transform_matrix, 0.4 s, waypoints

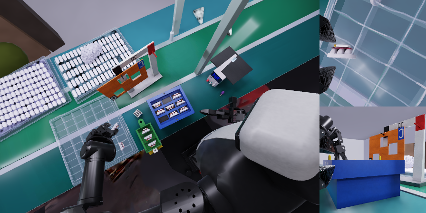R 187 -107 113, 66 75 0, 0 0 -100, 20. L 419 448 54, 21 -14 -97, 91 40 14, 41. Camera 227 192 927, 16 -10 -98, -53 -85 0
right matrix: 0.751 0.000 0.661 0.187 -0.661 -0.002 0.751 -0.107 0.001 -1.000 -0.001 0.113; gripper: 0.020
left matrix: -0.369 0.906 0.208 0.419 0.906 0.400 -0.136 0.448 -0.206 0.138 -0.969 0.054; gripper: 0.041

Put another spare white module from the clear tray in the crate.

right matrix: 0.750 0.000 0.661 0.187 -0.661 -0.003 0.750 -0.107 0.002 -1.000 -0.002 0.113
left matrix: -0.355 0.912 0.205 0.417 0.912 0.386 -0.140 0.446 -0.207 0.137 -0.969 0.026; gripper: 0.042
